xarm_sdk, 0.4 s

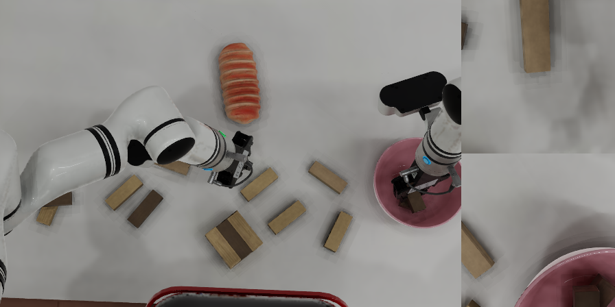R 314 -278 41, -16 -4 -99, 37 -93 -2, 29. L 348 -1 44, 10 -32 -94, 91 -35 21, 0. Camera 104 15 1061, 25 1 -97, 4 -100 0
right.set_servo_cartesian([313.8, -277.6, 41.4, -178.9, 9.6, 22.0])
right.set_gripper_position(401)
left.set_servo_cartesian([348.2, -0.8, 44.1, 167.3, 14.9, 65.6])
left.set_gripper_position(0)

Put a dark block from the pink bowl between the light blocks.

right.set_servo_cartesian([314.8, -277.9, 55.5, -179.1, 9.7, 22.2])
right.set_gripper_position(0)
left.set_servo_cartesian([368.4, 12.8, 40.2, 165.2, 8.7, 37.5])
